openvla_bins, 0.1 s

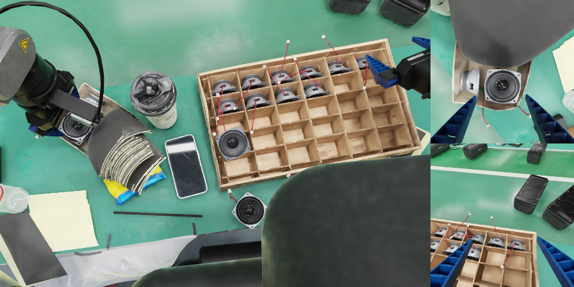R 352 -183 708, -30 -57 77, 93 -36 9, 101. L -324 -59 792, 7 30 95, -35 90 -26, 76. Camera 873, 0 -23 -97

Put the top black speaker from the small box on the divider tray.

128 128 128 128 128 128 255 129 129 134 129 128 128 190
